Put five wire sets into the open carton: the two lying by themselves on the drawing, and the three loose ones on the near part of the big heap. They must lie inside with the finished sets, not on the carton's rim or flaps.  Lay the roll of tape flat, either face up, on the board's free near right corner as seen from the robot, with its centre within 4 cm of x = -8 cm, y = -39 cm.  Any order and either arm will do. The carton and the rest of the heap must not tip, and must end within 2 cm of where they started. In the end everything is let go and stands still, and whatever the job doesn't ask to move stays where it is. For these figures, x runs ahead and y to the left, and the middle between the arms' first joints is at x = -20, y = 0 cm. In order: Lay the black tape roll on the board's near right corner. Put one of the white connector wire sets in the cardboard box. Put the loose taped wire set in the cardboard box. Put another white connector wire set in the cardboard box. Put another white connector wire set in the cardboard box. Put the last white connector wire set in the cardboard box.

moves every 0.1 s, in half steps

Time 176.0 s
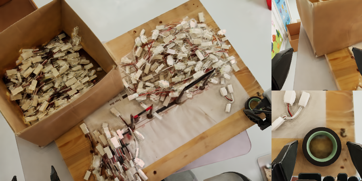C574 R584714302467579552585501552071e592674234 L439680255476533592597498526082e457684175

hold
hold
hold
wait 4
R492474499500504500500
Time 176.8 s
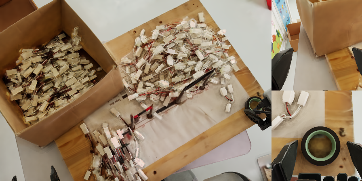C574 R585713302468579553586501552071e592674234 L439680255476533592597498526082e457684175

R483450500501510498500
R458454511502514501486
R444474521502514501486
R452492517499512502492
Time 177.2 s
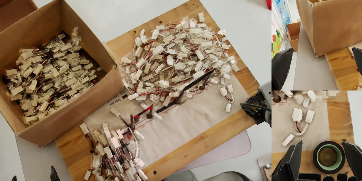C574 R578707305472578557589500545058e592675237 L439680255476533592597498526082e457684175

R462500512497510501500
R469504510497508501500
R467504510498506499500
R473506505
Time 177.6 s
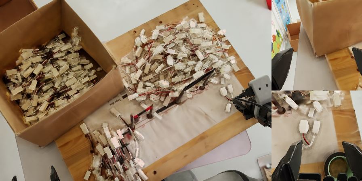C574 R574707307475577559592500540058e591679241 L439680255476533592597498526082e457684175

R476506502496502501500
R482506502496502501500
R482506502e503492510
R485506501496502499500e505484504
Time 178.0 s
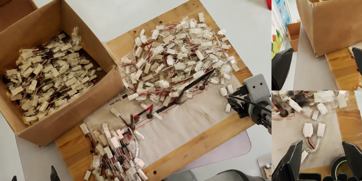C574 R571708308477578558593500538058e591680244 L439680255476533592597498526082e457684175

R483502505
R483502507499502504500
R485502505
R490502503
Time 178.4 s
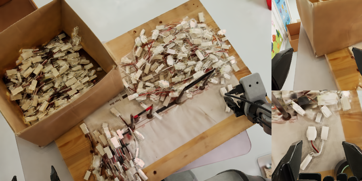C574 R568708309477578558593501537058e591679245 L439680255476533592597498526082e457684175

R494502500e504488501
R496500501e503488499
R496498501
R495498502
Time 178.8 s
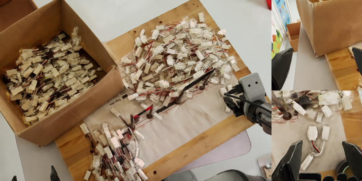C574 R568708309477578558593501537058e591678245 L439680255476533592597498526082e457684175

hold
hold
hold
hold
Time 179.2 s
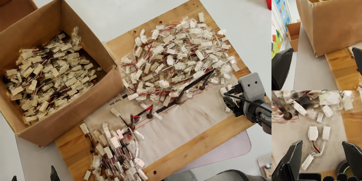C574 R568708309476579557593501537058e591678246 L439680255476533592597498526082e457684175

hold
R493512508
R485524518
R486530521
R493532519
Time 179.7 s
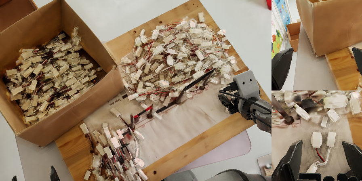C574 R565711311475578557593503537058e591680248 L439680255476533592597498526082e457684175

R499526515
R500520513
R502512507501502496460
R501504504501502496460
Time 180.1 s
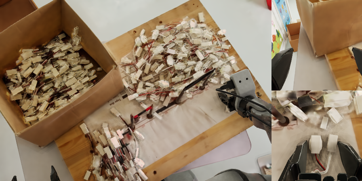C574 R565715313476579557593502537044e590681249 L439680255476533592597498526082e457684175

R501500503501500498460
R498500499500500500462
R501500498500500500462
R500500500500500500462
R500486500
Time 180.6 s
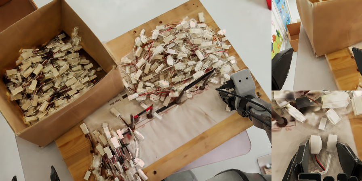C574 R565715314477579557593501536039e590681250 L439680255476533592597498526082e457684175

R500474500
R500444500
R500422500
R500442500
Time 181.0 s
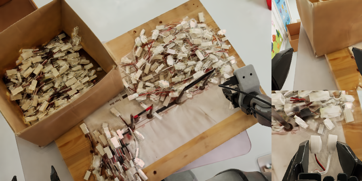C574 R565706314477579557593500537039e591677252 L439680255476533592597498526082e457684175

R498470499e506476502
R500494500e504488495
R499494502
R499494504
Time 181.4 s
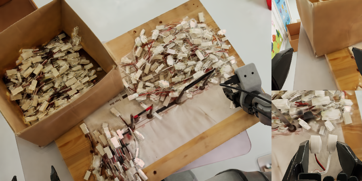C574 R565704313477579557593501537039e591675252 L439680255476533592597498526082e457684175

R501496503
hold
hold
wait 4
R502480520514498507490
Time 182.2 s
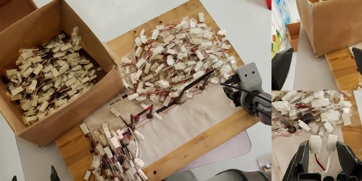C574 R565703314476578558593501537039e591675252 L439680255476533592597498526082e457684175

R502458541526496516490
R501454564533494516490
R497460575530490513490
R494472576526490509490
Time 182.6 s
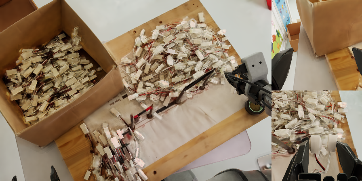C574 R564697323467566568591504541039e591676253 L439680255476533592597498526082e457684175

R484472575523488506490
R475474572521486505490
R466472573522484504490
R480488546512492502490
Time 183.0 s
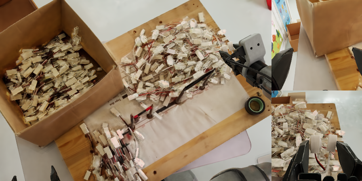C574 R560691337458553574587501549039e588674262 L439680255476533592597498526082e457684175

R473486539511490500490
R460476541513486500490
R445462553519482500490
R465482534511490500490
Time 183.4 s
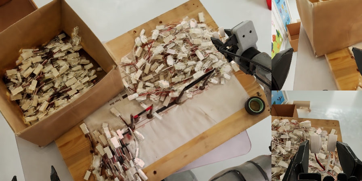C574 R553686345452546575583497555039e586672268 L439680255476533592597498526082e457684175

R464486525508490496490
R451476525510486497490
R439462529514484496490
R436466524512484496490
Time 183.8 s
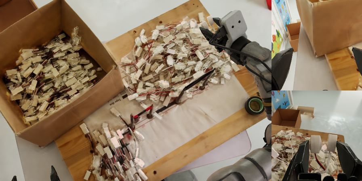C574 R546681349447541574579494561039e582671273 L439680255476533592597498526082e457684175

R434472519509484493490
R435470517509486493490
R435474511507486492490
R430476505507486492490
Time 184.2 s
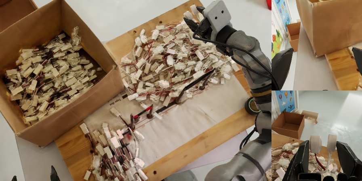C574 R532673353440537571572486568039e576668280 L439680255476533592597498526082e457684175

R427474504507484492490
R451484502505490493490
R451488500503490492490
R438478495507488492490
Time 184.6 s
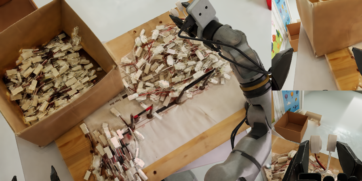C574 R524670353437537568567482572038e572667284 L439680255476533592597498526082e457684175

R420464493509484493490
R446480496505490491490
R446484492505490491490
R436478488507486492490
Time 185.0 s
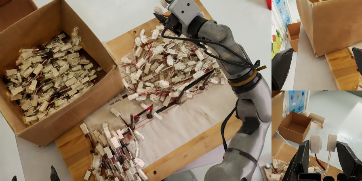C574 R512665352433537564560477577038e565665289 L439680255476533592597498526082e457684175

R419468484509484493490
R445476489506488494490
R443482486505490491490
R433478481506488489490
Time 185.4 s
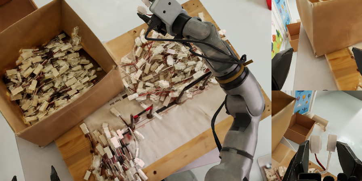C574 R501662350429538560553472580038e558663291 L439680255476533592597498526082e457684175

R416472475508484488490
R447480483507490492490
R445486481506488489490
R433482474506486489490
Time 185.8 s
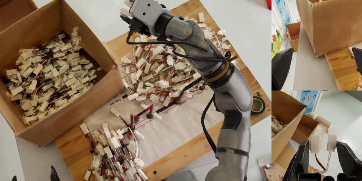C574 R493660348428540557547469582038e552660293 L439680255476533592597498526082e457684175

R415478466508482488490
R444484478508490490490
R443490476507488487490
R433490468507486487490
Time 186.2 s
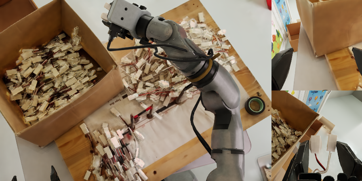C574 R482658344426543552539464585038e544657293 L439680255476533592597498526082e457684175

R418488461509484486490
R444490472508488490490
R447496471508488488490
R438500465509486486490
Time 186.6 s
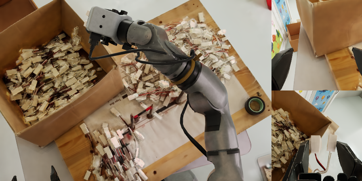C574 R470659338425548545528461588038e536654292 L439680255476533592597498526082e457684175

R423504454510482482490
R445498468511488487490
R453510471511488487490
R448520467512484485490
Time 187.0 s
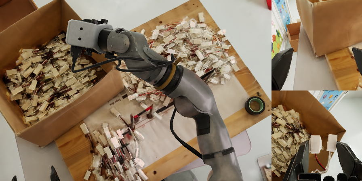C574 R461663333426553540517457589038e528653290 L439680255476533592597498526082e457684175

R435528456511480481490
R454512469512486485490
R467522480512490485490
R466536477514488484490
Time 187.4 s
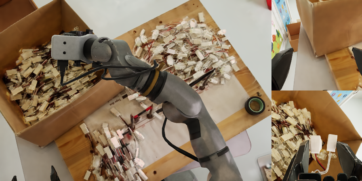C574 R453670328428559536506454589038e522654287 L439680255476533592597498526082e457684175

R454552467513484481490
R472532482511490487490
R482530491511492487490
R486532493512492489490
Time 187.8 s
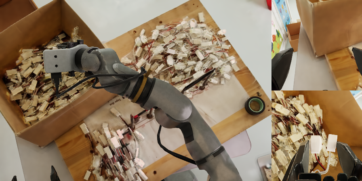C574 R449679326431564533497452588038e518657285 L439680255476533592597498526082e457684175

R486536493513492488490
R484526492512492489490
R484516492512492491490
R489512496511494493490
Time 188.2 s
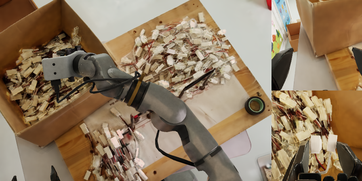C574 R448686325433567533492450586038e516660284 L439680255476533592597498526082e457684175

R491508497510494495490
R491504497510494495490
R489500496510494497490
R490498499510496497490
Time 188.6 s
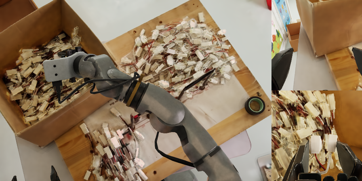C574 R448689326434568533490449585038e515661284 L439680255476533592597498526082e457684175

R489500496508496496490
R491498497508496496490
R492496497508496496490
R491490495510496497520
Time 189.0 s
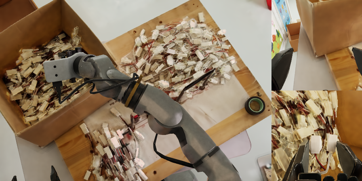C574 R447691326435568533489449585039e514662283 L439680255476533592597498526082e457684175

R491490495508496496520
R491488495507496498518
R491488495507496498500
R489482494509496499500
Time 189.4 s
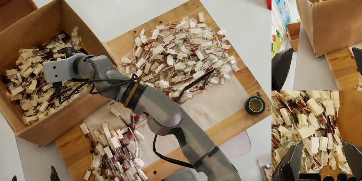C574 R447691326435569533488448585058e513662283 L439680255476533592597498526082e457684175

R491484495507496498500
R493490495
R497496497
hold
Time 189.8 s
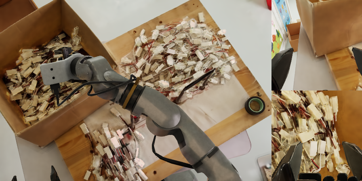C574 R446690325435568533487446583058e513661282 L439680255476533592597498526082e457684175

hold
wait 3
R511464493501496496500
R520428486500492494500
R537406466500480483500
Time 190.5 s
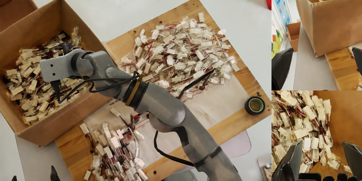C574 R448683325435569533485446583058e515658283 L439680255476533592597498526082e457684175

R546410446499470474500
R559426428498464470463
R568440420499464468463
R568466420497468471476
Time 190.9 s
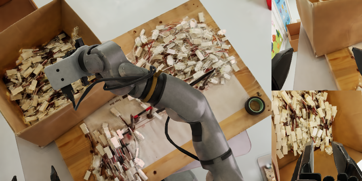C574 R458667315442578522462450578026e523646286 L439680255476533592597498526082e457684175

R559484423497470473495
R552494429495472477500
R550504431497472480500
R551514429496472482500
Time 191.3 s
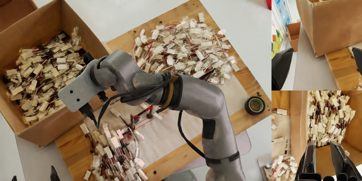C574 R469664302452587512440458568021e531642287 L439680255476533592597498526082e457684175

R550520431496474482500
R549528434496474482500
R546536436494474481500
R548542436493474483500
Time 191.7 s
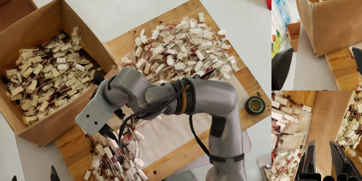C574 R477669292462592505426466558021e537641288 L439680255476533592597498526082e457684175

R532528456495482490500e525494500
R532534458495482490500e523494500
R534544457494482487500
R541558449493476483500
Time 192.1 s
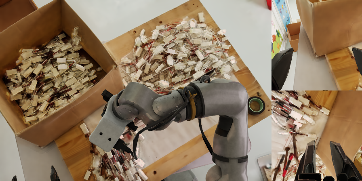C574 R484675284469595500417473549021e542641288 L439680255476533592597498526082e457684175

R530542462496482488500
R531544466496484488500
R534552463496482486500
R541564457495478483500
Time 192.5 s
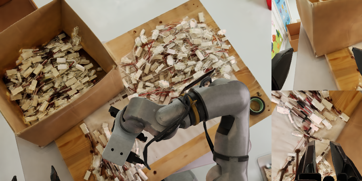C574 R490684278478598497410481538021e543643289 L439680255476533592597498526082e457684175

R528546469496484488500
R526548473496484488500
R528554476495482485500
R529560472495478483500
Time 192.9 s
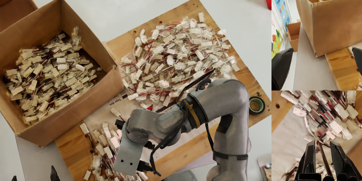C574 R494692274487599494405489530021e543645290 L439680255476533592597498526082e457684175

R520544479497482490500
R514538486498486493500
R509536493496488492500
R506536494496488492500
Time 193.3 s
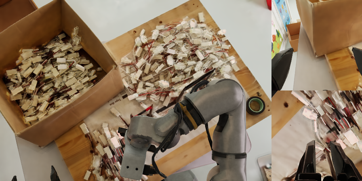C574 R498700271495600492402496520021e542648291 L439680255476533592597498526082e457684175

R504530495496490492500
R501524496498494495500
R501520498497494497500
R501518496
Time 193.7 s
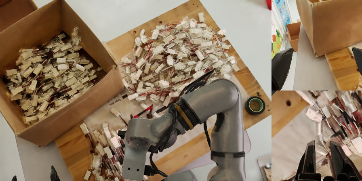C574 R499703271499600492401500515021e541650292 L439680255476533592597498526082e457684175

R499516496496496499500
R499514496497496497500
R499514496497496497500
R501512498
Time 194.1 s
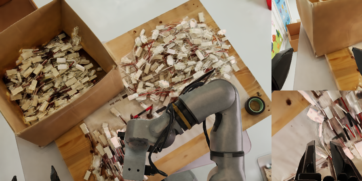C574 R499705271501600492401502512021e540651292 L439680255476533592597498526082e457684175

R499510496
R499506496
R498504495
R498502495
R499502496
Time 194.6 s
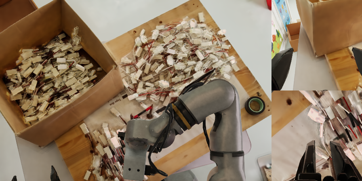C574 R499706271502600492401503512021e540651292 L439680255476533592597498526082e457684175

R499502496
R497502497
hold
hold
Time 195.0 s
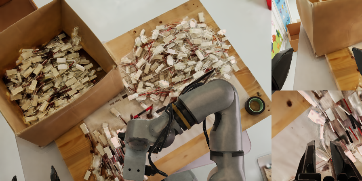C574 R499707271501600491401503512021e540652292 L439680255476533592597498526082e457684175

hold
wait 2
R501516498
R501532496
R503538497
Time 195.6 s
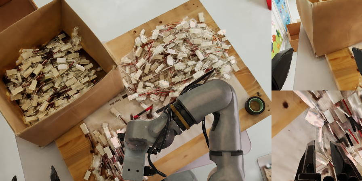C574 R498710270500600490401501513021e539654293 L439680255476533592597498526082e457684175

R504536499
R504528499
R504524499
R503514499501498498479
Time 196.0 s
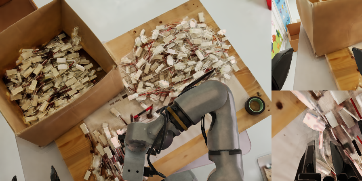C574 R498714270500600491401501513015e538656293 L439680255476533592597498526082e457684175

R504508499501498498479
R504504499501498498491
R504502499501498498494
R504502499501498498494
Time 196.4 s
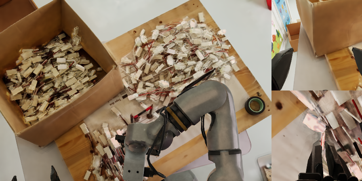C574 R498714270500600491401501512007e538656293 L439680255476533592597498526082e457684175

R504502499501500498494
R503490497
R499476497
R494446492
R490424486
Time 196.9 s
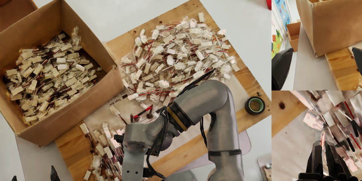C574 R498709270501600492401502512007e537654292 L439680255476533592597498526082e457684175

R493442489
R498472493
R501492498
R497494501
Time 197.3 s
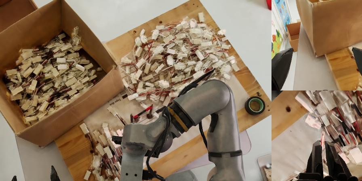C574 R497704268501600491401502511007e537651292 L439680255476533592597498526082e457684175

R499494502
R499494502
R500496500
hold
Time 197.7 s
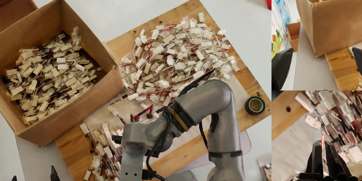C574 R497704268501600491401502512007e537650292 L439680255476533592597498526082e457684175

hold
hold
R489460490488510504494
R481420476476520508494
R467386467470530513494
